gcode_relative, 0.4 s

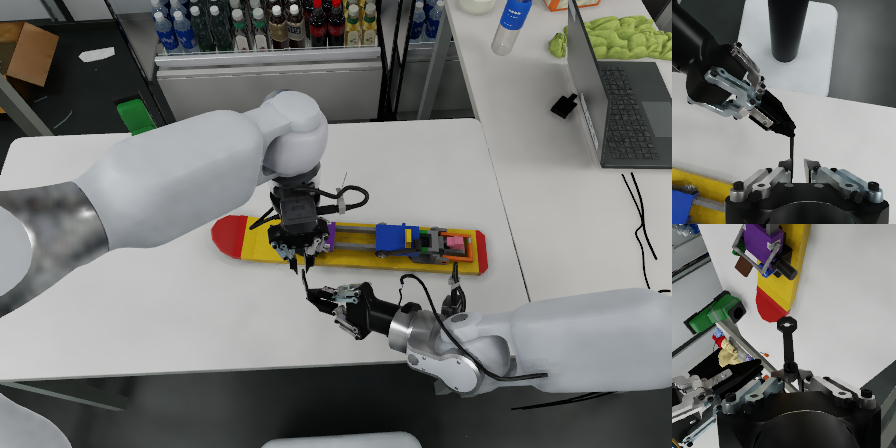R 421 72 160, 42 81 -40, -69 -1 -72, 14. L 459 88 181, -20 2 -98, -18 98 6, 14. Camera 168 37 896, 47 -1 -88, -3 -100 0

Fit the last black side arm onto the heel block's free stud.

T1 G91 G1 X22.8 Y-14.5 Z7.6 A2.4 B4.3 C-8.5 S0.0
T2 G91 G1 X49.5 Y-11.5 Z-18.8 A-6.7 B-8.1 C-1.5 S14.9
